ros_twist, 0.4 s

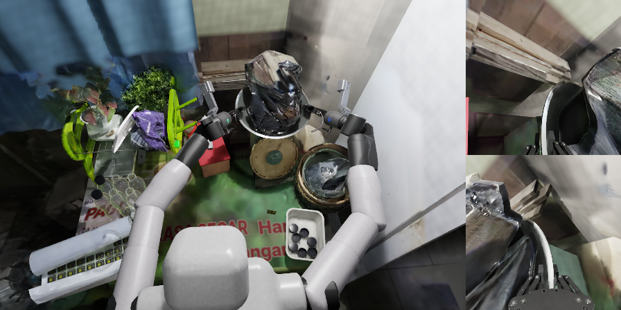R 714 -389 350, 79 36 -49, -1 -79 -61, 15. L 734 -110 348, 73 -48 -49, -11 -78 61, 16. Camera -83 -36 1239, 55 -3 -83, -8 -100 -2

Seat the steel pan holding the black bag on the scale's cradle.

right_twist: {linear: {x: 0.000, y: 0.001, z: 0.000}, angular: {x: 0.00, y: 0.01, z: -0.01}}
right_gripper: {position: 0.032}
left_twist: {linear: {x: -0.001, y: -0.002, z: 0.002}, angular: {x: 0.00, y: -0.01, z: 0.00}}
left_gripper: {position: 0.031}
